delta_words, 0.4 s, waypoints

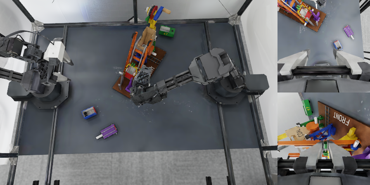R 11 850 374, 18 56 81, -30 82 -49, 9. L -285 669 298, 50 86 -2, -5 0 -100, 61. Camera 968, -1 95 30, 100 1 0

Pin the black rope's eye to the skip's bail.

R up 4 tipaway 0 close 9 L right 0 tipaway 0 open 1
